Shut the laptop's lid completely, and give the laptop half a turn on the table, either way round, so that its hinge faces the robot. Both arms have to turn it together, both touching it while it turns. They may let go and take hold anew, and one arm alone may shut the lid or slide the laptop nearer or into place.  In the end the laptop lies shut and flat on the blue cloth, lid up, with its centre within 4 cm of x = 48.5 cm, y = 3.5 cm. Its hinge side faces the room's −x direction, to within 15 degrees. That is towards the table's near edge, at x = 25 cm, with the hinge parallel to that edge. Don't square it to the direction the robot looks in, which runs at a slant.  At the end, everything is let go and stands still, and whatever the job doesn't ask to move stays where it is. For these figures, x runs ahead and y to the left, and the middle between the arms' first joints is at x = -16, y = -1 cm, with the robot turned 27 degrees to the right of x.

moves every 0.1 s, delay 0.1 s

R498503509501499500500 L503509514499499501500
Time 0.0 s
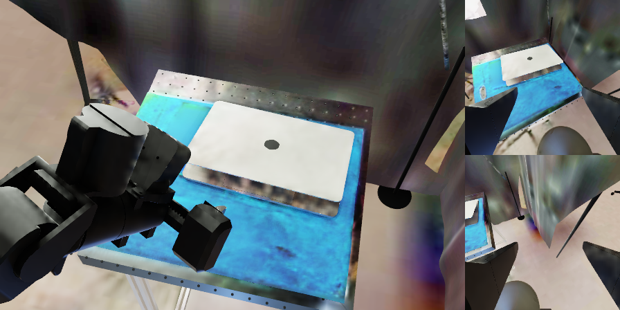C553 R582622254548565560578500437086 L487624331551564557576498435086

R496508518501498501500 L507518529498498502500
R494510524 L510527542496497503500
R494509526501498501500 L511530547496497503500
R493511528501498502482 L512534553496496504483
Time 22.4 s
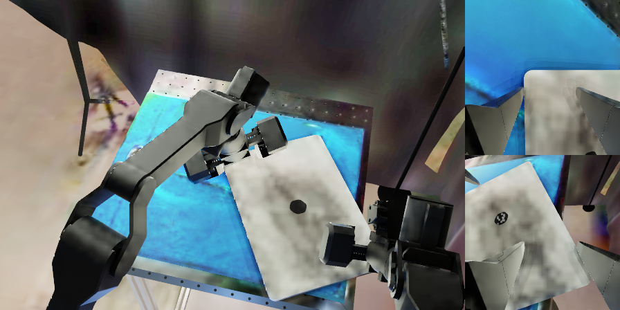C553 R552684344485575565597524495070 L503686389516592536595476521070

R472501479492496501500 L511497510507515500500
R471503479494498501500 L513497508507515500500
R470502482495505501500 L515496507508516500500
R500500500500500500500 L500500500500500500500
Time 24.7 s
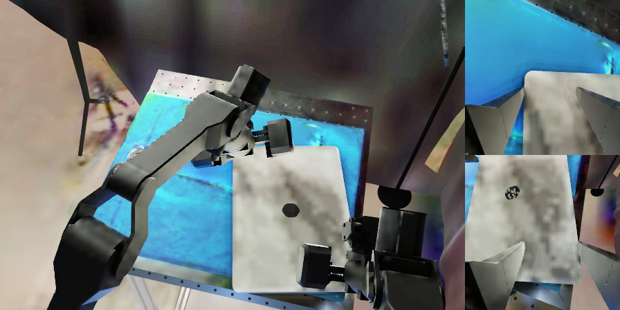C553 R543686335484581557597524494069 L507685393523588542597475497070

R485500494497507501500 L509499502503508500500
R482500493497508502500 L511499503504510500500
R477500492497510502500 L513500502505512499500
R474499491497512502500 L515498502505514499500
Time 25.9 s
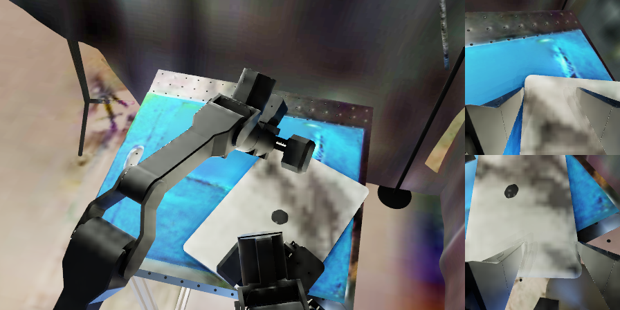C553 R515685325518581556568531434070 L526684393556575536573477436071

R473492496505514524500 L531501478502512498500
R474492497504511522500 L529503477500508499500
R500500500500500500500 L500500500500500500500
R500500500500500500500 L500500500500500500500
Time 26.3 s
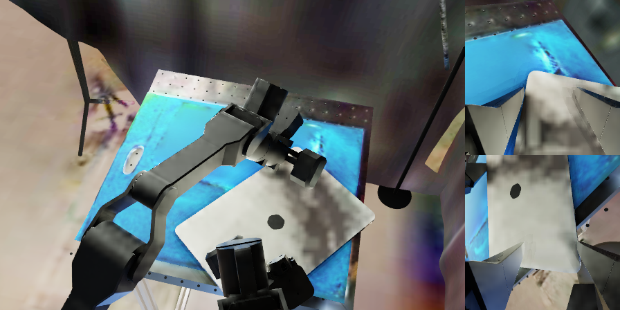C553 R507683323506581558547549427069 L535686387560574531566477428071

R499498501 L490489509
R498499500501503504500 L487497509
R497500500 L493499505
R498501500
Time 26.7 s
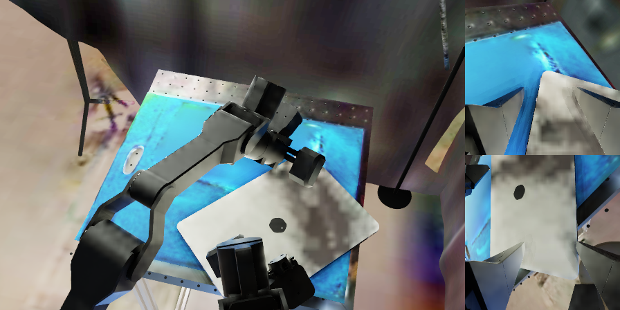C553 R508683324507580559547549427069 L531686390559574531567476430068

hold
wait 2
R499502497 L504497499501502498500
R500505493500500502500 L509493499503504496500
R498504496 L508497497501502498500
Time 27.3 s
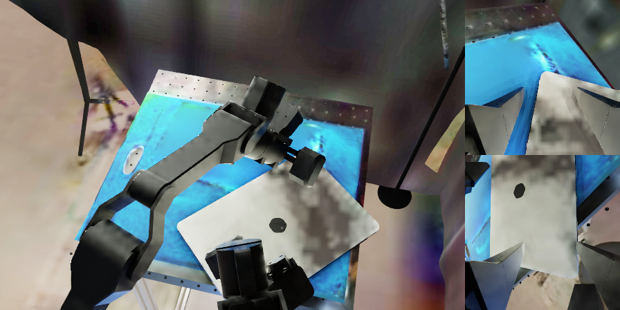C553 R507684323506580559548550428069 L532686389562572531565475428068

R499501500 L506498496
R499498504 L505500495
R499500503 L505500495
R497499501500501501500 L504500495499501501500
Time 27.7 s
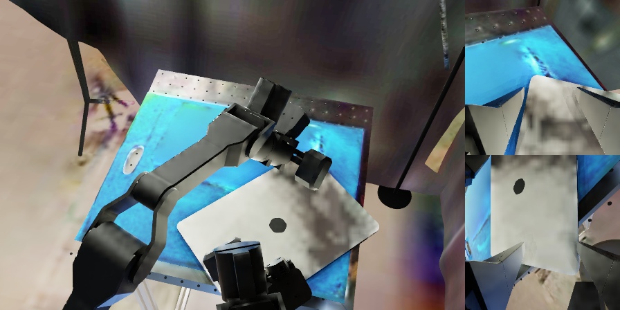C553 R506684323505581559547550428069 L535685387562572530564475427068

R496498500 L504500495
R495497499500502503500 L504499495
R494496499500502505500 L504499493499502500500
R491496498500502506500 L505500490499503501500
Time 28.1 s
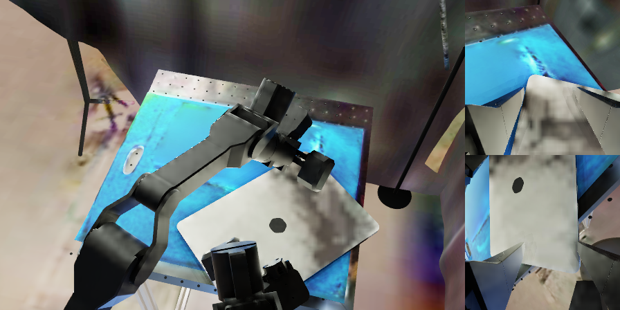C553 R505684323504581558543551426069 L535685387561573530564476427070

R488495498501502507500 L507499489499503501500
R486496497501503509500 L508502485498503502500
R485495497501504510500 L508502485497503502500
R492498494500502506500 L501502495499503500500
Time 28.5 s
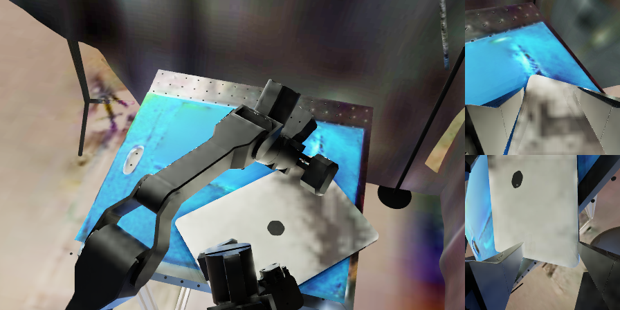C553 R500683321498581559534556424069 L537684383561575528562477425070

R501500491 L493500507500501498500
R522490492504494495500 L492491509501500497500
R538481493507489489500 L494478507503499497500
R553480497509486485500 L483476494502499498500
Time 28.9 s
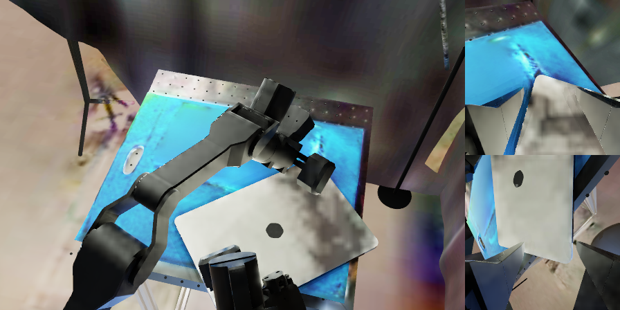C553 R506679319496578562541558430069 L535681385563572527561475425070

R558484500510485484500 L471481483
R561493507510483484500 L458489471500500503500
R564495513510483483500 L453491464502501505500
R561498523510483482500 L450497454504503512500
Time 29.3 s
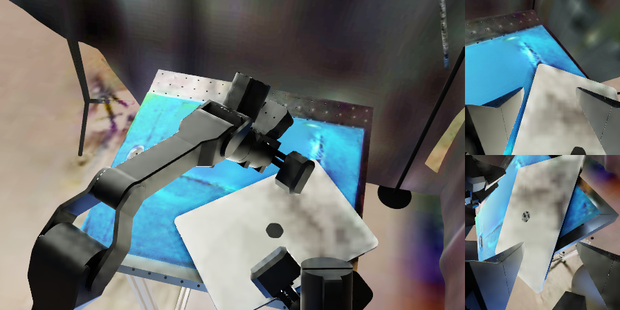C553 R530674321496569572567555451069 L521674375562573528561477424070

R558501530510483482500 L449502449505505517500
R548503542511482482500 L452507443505505520500
R540506550511482483500 L457509440505505520500
R526506552510484484500 L468513435505505520500
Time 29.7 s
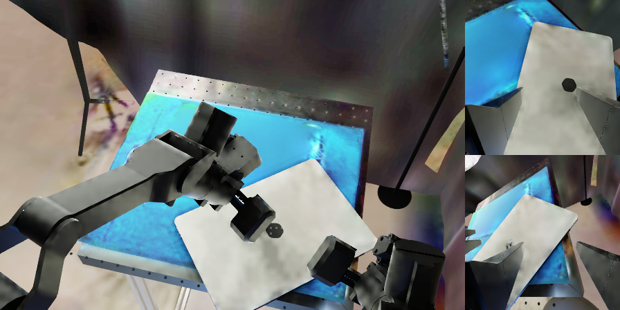C553 R551676337492560580588542477069 L501674352545584529557498418070

R516506549508486486500 L476514433506505520500
R508506542506488488500 L490515437505505518500
R505504536506490490500 L499515443504504516500
R502503520503495495500 L508512454504503514500
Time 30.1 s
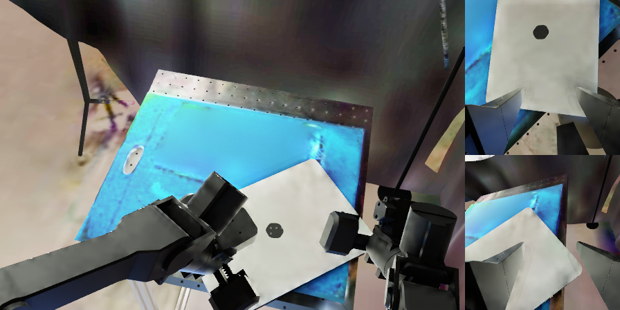C553 R555679355486554583596528498069 L496678327525591533548518414070

R501502506 L511510462503502512500
L507505481502501506500
L502501494
R502500499
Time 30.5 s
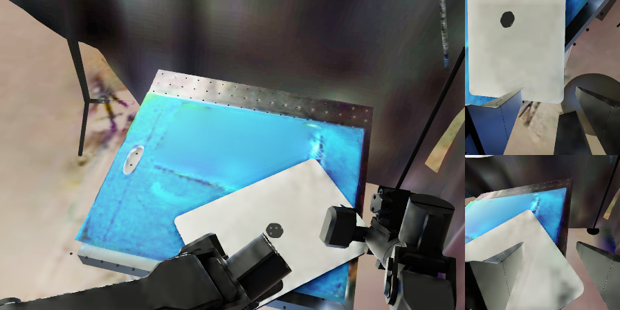C553 R555679357485553583596527500069 L498681318516592536544526414070

hold
hold
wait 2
R504507502501500499500 L503509502
R506513504501500498500 L508515504499501501500
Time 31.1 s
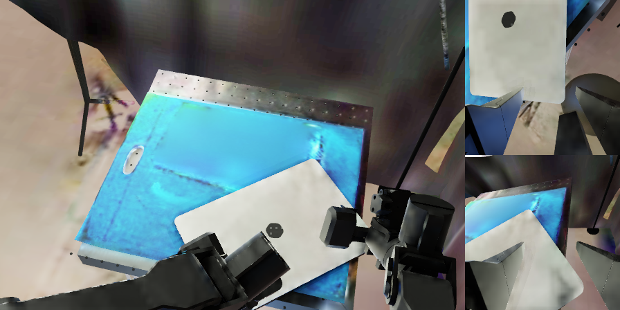C553 R555679357486553584596527500069 L499681318516592536544526414070

R503514503 L506516504
R499514499498500499500 L502511504
R495506498497500500500 L498507506
R493506497496499500500 L496505507
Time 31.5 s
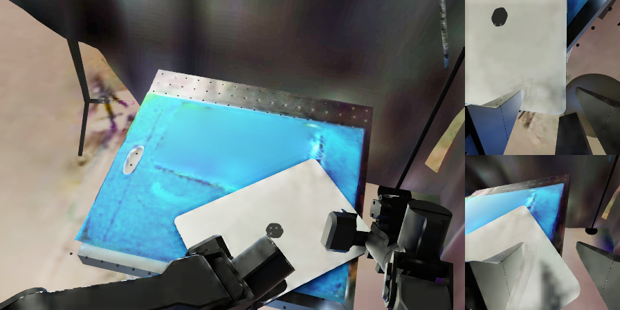C553 R555684357487554583597525499069 L500686320516592535543526413070

R493502497497499500500 L497503505
R493501498497499500500 L497501504
R493500499 L498501503
R493500500 L498500503
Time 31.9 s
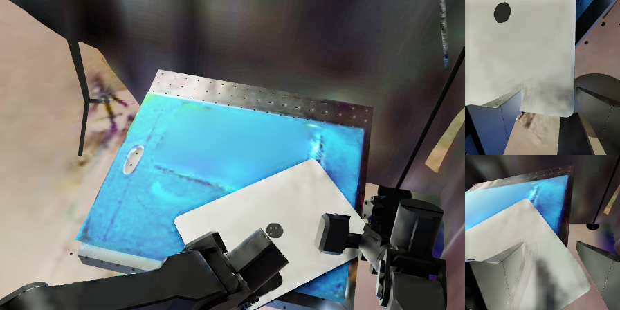C553 R553685356486558580597525499069 L499687322516592535543526413070

R493501500499500500500 L497500504
R494500499 L496500506501501500500
R494501499 L494500507500502501500
R492500499499499500500 L493499508500503502500
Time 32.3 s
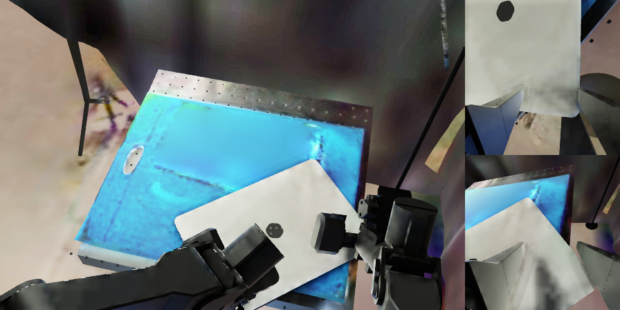C553 R552685356487558580597524498069 L498687323517592534541525412070

R491501499 L492499511500504502500
R490501499 L490500512500504502500
R490502499499498501500 L489499515501504502500
R488503499 L488498516501504502500
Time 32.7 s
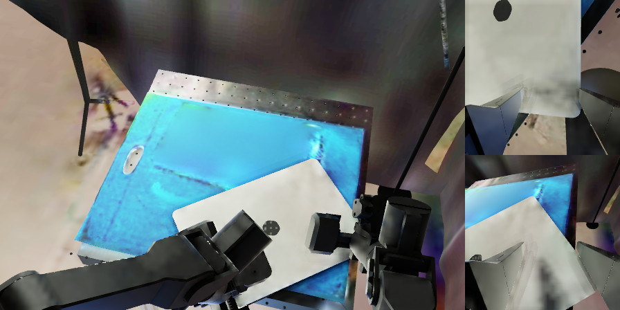C553 R549684356487559580597524499069 L494687327517593532535524410070

R487501500 L489498517501505502500
R487502499 L490498517500505502500
R487502499499498500500 L490498517501505502500
R486501500 L490498517501505502500
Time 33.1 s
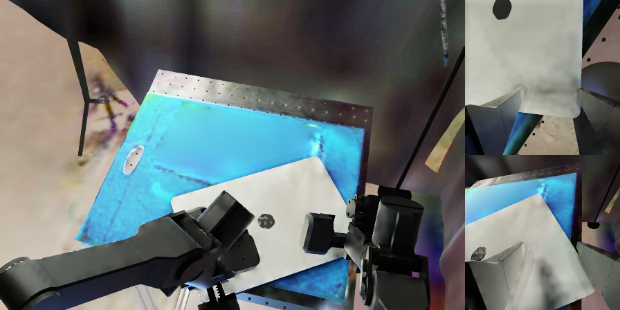C553 R547684355486559580597524499069 L490687332516594529527524407070

R486502500 L490497518501505501500
R485502500499497501500 L491498518501505501500
R485502500499497501500 L492498517501505501500
R485501501 L492497517502505501500
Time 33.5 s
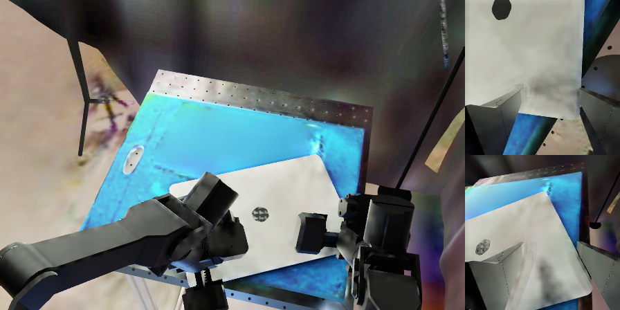C553 R544684356485559579597524500070 L486687338517595528520524405070

R484503501 L492497518502505500500
R485502501 L492498518501505500500
R485502502500498501500 L493497518501505500500
R485502502 L494497518501506500500
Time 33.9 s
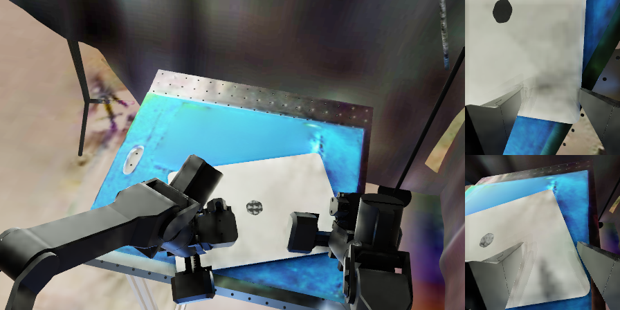C553 R540684356485560579597523501070 L483687344519595526512524404070

R486501502 L494497518502506500500
R486502502501498501500 L494497518502506499500
R486501503501499501500 L494497519502506499500
R486501504500501501500 L494497520501506499500
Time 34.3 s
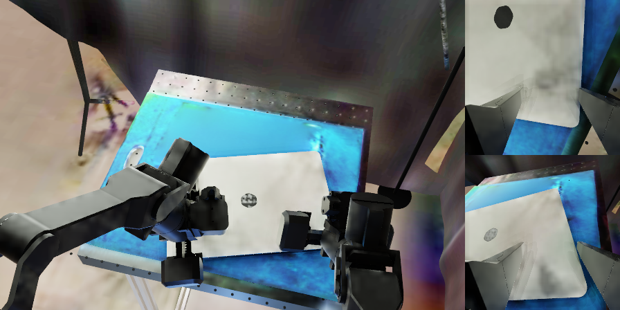C553 R537684357485558580597524501070 L481687350522594525504524403070

R486501505500503501500 L495497519501506499500
R486501505500504501500 L495496519502506498500
R487501505500505501500 L495497519503505500500
R486502506500505501500 L495496520503505501500
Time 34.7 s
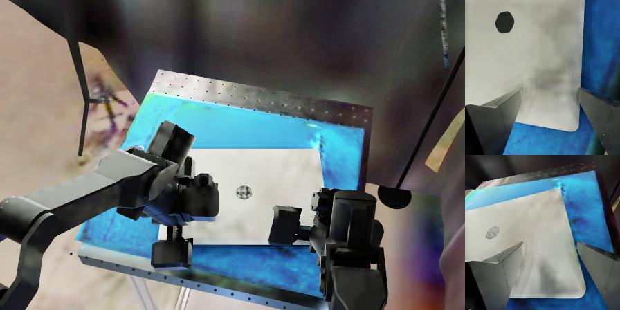C553 R534684359490558581597524494070 L479687357526594523496525403070

R486500506501505501500 L496496520504505502500
R487500506502505501500 L496495520505505503500
R488500507503505501500 L497496519504504505500
R487501507503505501500 L497496520504504505500
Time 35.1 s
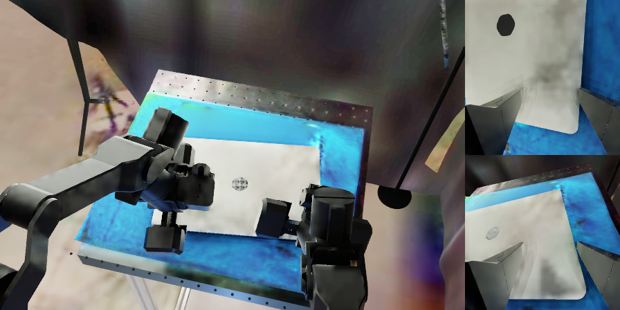C553 R531684362497556583596524486069 L477686363523594525488528405070

R486500507504505500500 L497496520504504504500
R487500507506505500500 L497496520504504504500
R517500500501502500500 L498497508502502502500
R546500493496500501500 L499497497
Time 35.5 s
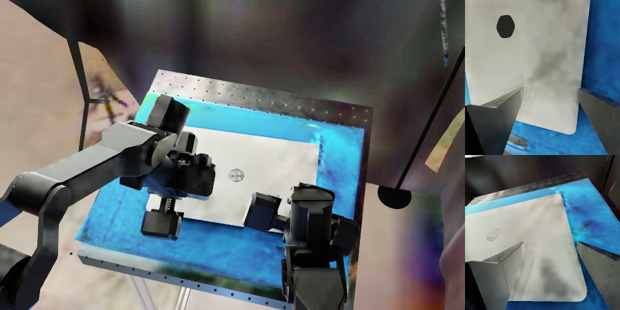C553 R528684364503551586595525482069 L476686370519594527482531407070

R541486487497499501500 L497484489
R527473485 L495471485
R509462478 L491458482
R510458470 L489452479
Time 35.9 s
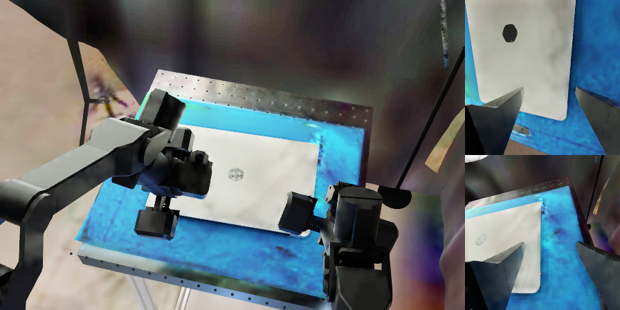C553 R541674358501554584595526482068 L474676364520594528482532407069

R515461463 L487450478
R514460462501500499500 L486451478
R509467467 L488458481
R507473473 L490466484
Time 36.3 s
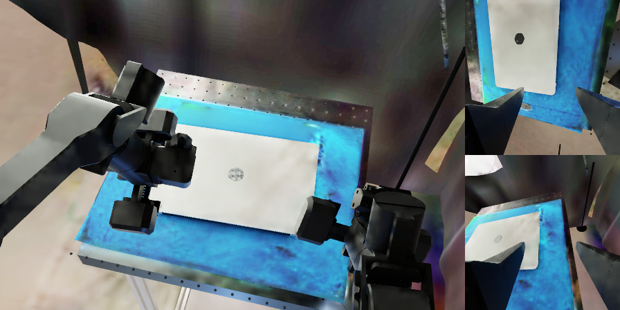C553 R547658344502553585595526482068 L469656357520594528483532407069

R504487486 L495481492
R501496495 L498494498
R500502499
hold
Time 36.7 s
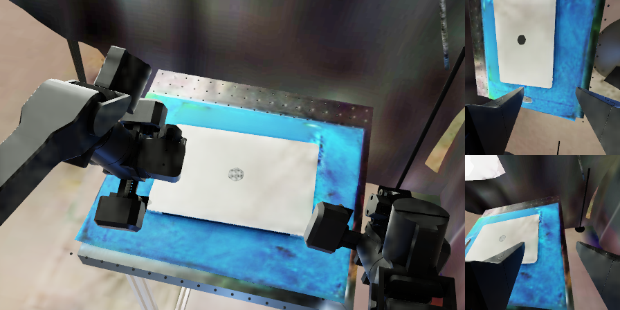C553 R548654340502553585595526482068 L468651355520594528483532407069

hold
hold
hold
hold
